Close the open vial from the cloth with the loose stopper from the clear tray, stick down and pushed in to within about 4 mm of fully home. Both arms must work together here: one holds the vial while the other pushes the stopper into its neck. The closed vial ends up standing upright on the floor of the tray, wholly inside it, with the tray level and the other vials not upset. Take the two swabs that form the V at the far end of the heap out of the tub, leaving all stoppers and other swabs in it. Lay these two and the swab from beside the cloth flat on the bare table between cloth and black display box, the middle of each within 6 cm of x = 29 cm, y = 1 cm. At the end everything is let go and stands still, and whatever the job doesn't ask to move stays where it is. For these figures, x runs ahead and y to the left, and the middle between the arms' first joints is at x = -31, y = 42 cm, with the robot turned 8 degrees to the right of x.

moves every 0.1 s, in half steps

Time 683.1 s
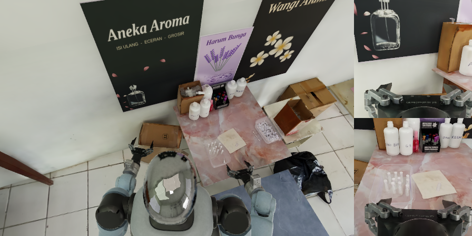C560 R576784339484557580598499520104e558746194 L448782379522525594597502477104e419764218

R506502508497496499460 L541500489483502496460
R512502517494492496460 L580502478467504495460
R522502530489486494460e613494534 L618482475461506491460e507542556
R528504538486482493460e639484548 L628480473456508489460e306524685
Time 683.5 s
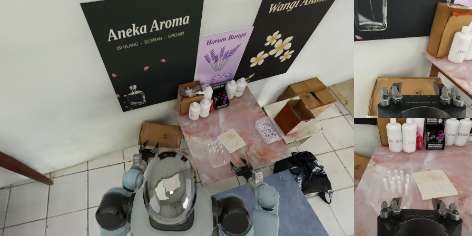C560 R578785343479562575596499528058e572745198 L463783374525546585597490477059e418768227

R535506541485482491464 L640476470456512489460
R535506539483482492476 L643504453442514497465e323512830
R534506542483482492490e648424569 L661522434428516501481e426516846
R535508541483482492500 L671528421419520505492e527528827
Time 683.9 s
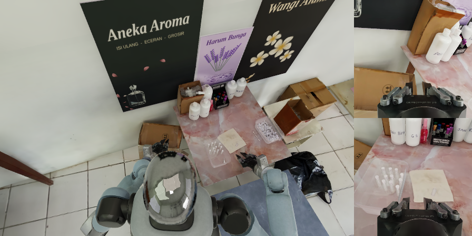C560 R584786352473571565591497541029e600736212 L484779373534559573594472479020e398772263

R535514535483482490500 L679528415415524506500e495432910
R536512537483482492500e597416587 L688520416415526506500e490344943
R535510539483482492500e586412593 L671522417416526513500e527332892
R538512538483482490500 L645528428416520517500e573344808
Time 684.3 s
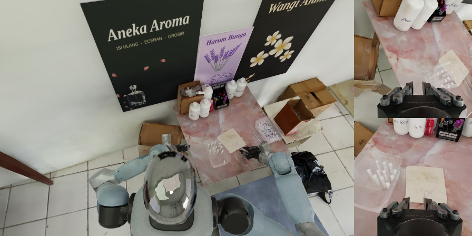C560 R589787359469580552584498554029e619719230 L516781360548579539588456481019e402764311

R535514539482482493500 L635520445421514515500e610380718
R534512542483484492500 L635504465433510507500e626422639
R528520534488488492500e534418588 L624506490454504498500
R517526525492492497500e521430569 L616524486459502496500
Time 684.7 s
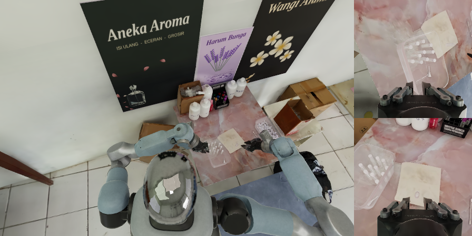C560 R594790367468585541578500563029e628704248 L543783351548588497588452494019e423751337

R509536511495496498500 L595538487472502497500e569484524
R505534507 L572546495487500499500e543476523
R498526501 L546552500
R498520501 L543548494
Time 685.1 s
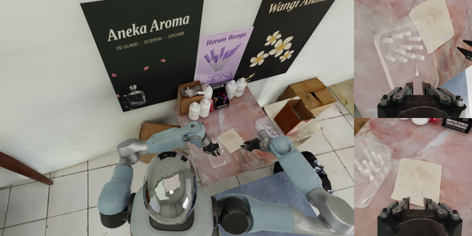C560 R594795369468586539577500564029e629698255 L557791349549586489587451498019e434749340

R500510500 L521530498e512490508
R502506499 L505516496e498488510
L496504506
L497502503
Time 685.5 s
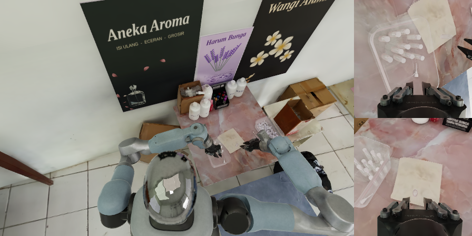C560 R594796369468586539577500564029e630697256 L559793348549587488587451498019e435748341

hold
hold
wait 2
R493514505 L514520496
R489528509 L526542491
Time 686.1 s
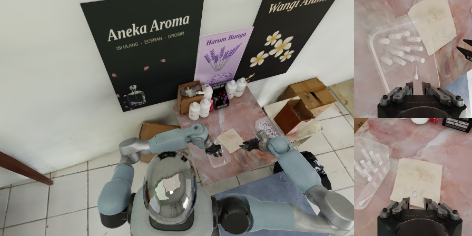C560 R593798370468586539577500563029e630695259 L560796349549587489587451498019e436748341

R486544508 L535560480497502499500
R485552511 L539568479e530508494
R488544507 L530556485e527502497
R493532503 L522542490
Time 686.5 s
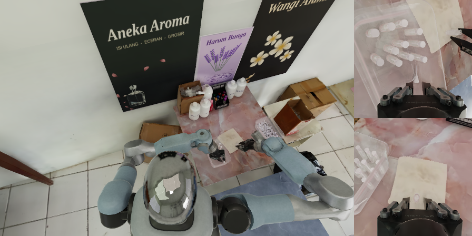C560 R590806373468586539577500564029e629688270 L567807346549586488587450498019e441750340

R497522503 L513524494
R497516503 L503518492
R499508503497502499471 L500508496498502501481
R499502503500500500471 L498506496498502501482
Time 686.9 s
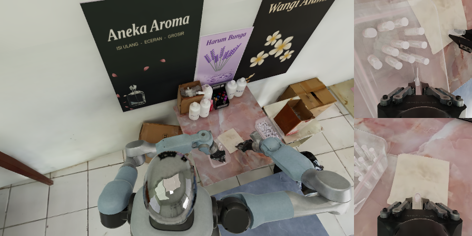C560 R590809373468587538578500563015e629686274 L568809346549586487587450498011e442750339

R499498503500500500481 L500504496500502500489
R500500500500500500489 L501502497500500500492
R500498500500500500489 L501502497500500500492
R499498503500500500489 L500502496500500500492
R499486503 L495488498
R500476500 L488474498
